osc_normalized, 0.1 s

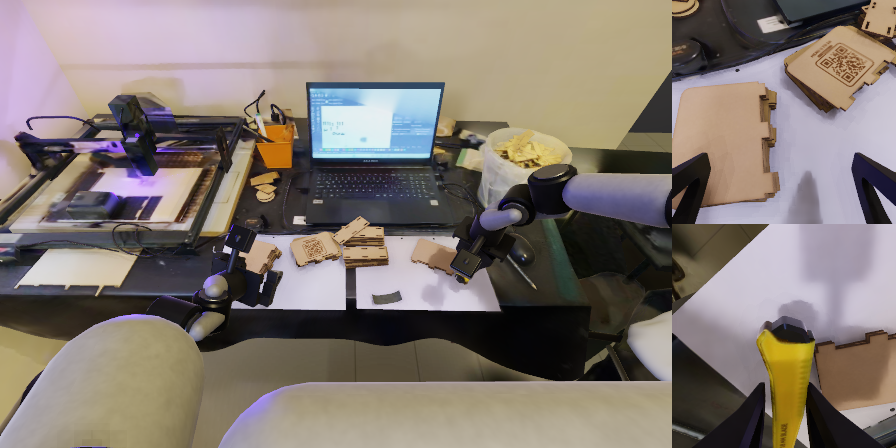R 492 -226 56, 0 1 -100, 64 77 0, 25. L 478 220 61, 76 -32 -56, -39 -92 -1, 89. Base. Camera 63 60 624, 70 0 -72, 0 -100 0

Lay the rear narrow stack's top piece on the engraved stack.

[0.000, -0.005, 0.002, -0.009, 0.008, -0.117, 0.67, -0.005, -0.045, -0.002, 0.024, 0.053, -0.029, -1.00, 0.000, 0.000, 0.000]
